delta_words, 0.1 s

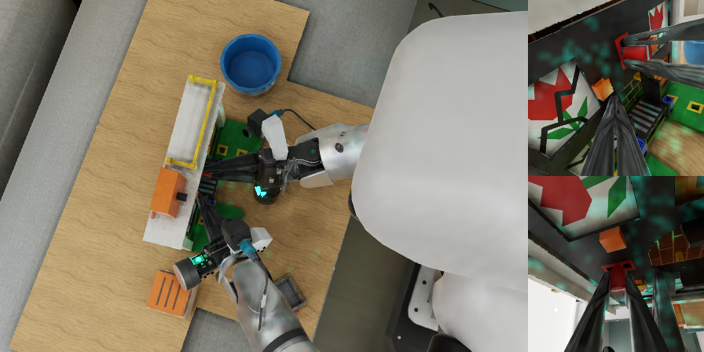R -77 832 164, -98 -14 -12, -9 93 -36, 12. L -89 855 127, -48 9 87, 86 26 45, 0. Camera 955, 0 98 18, 100 0 0

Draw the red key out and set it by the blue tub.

R right 5 near 2 tipaway 0 close 12 L right 0 tipaway 0
